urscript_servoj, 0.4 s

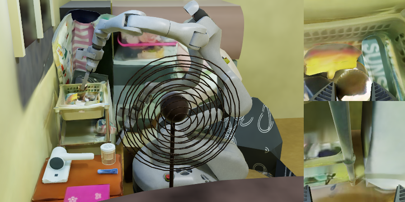R joints -67 1 0 -102 0 -55 0, 437 -218 -297, 51 2 -86, 0 -100 -2, 119. L joints -59 17 113 -83 -171 21 57, 612 -53 125, 36 -13 -92, -4 -99 12, 50. Base. Camera 309 1911 742, -4 -94 -34, -100 4 0
servoj([-1.1692, 0.0162, -0.0036, -1.7864, 0.0052, -0.9556, -0.0026]) # right
rq_move(2) # right
servoj([-1.0275, 0.2939, 1.9779, -1.4468, -2.9758, 0.3650, 0.9904]) # left
rq_move(149) # left
set_base([0.000, 0.000, 0.0000])

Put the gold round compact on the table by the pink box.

servoj([-1.0514, 0.3720, 1.9931, -1.4771, -2.8880, 0.4287, 0.9197]) # left
rq_move(165) # left
set_base([0.000, 0.000, -0.0005])
